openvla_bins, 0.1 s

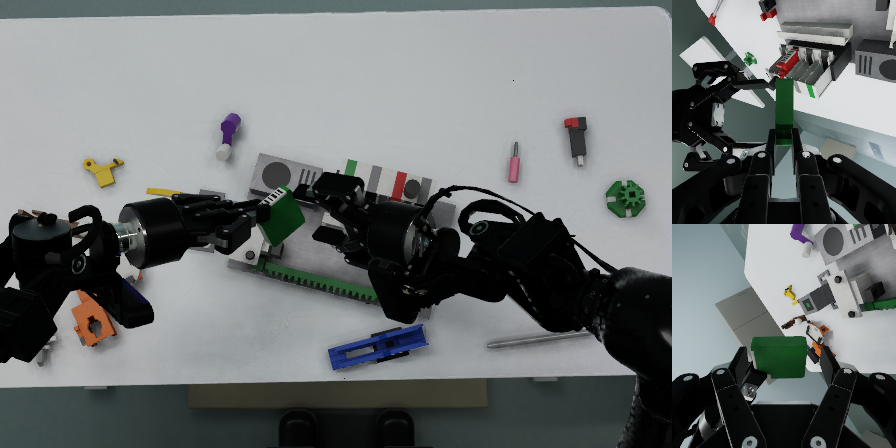R -34 -14 1021, -79 -20 59, 30 70 65, 72. L -98 -16 1001, 78 -19 59, -62 -37 70, 17. Camera 1243, 0 -21 -98

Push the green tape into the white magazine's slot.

135 130 123 128 128 128 209 128 128 128 128 128 128 0
